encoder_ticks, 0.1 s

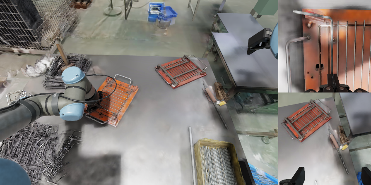R joints -88 -83 -86 -75 85 11, 544 -421 485, 47 -9 -88, -19 -98 0, 88. L joints -82 -104 -116 -42 84 -61, 555 199 82, 16 -6 -98, 92 -35 17, 3. Camera 159 -50 768, 60 4 -80, 6 -100 0
1043,1107,1075,1193,3019,2172,88,1116,861,726,1568,3008,1350,3

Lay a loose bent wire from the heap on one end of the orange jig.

1043,1107,1075,1193,3019,2172,88,1114,848,720,1585,3011,1348,0
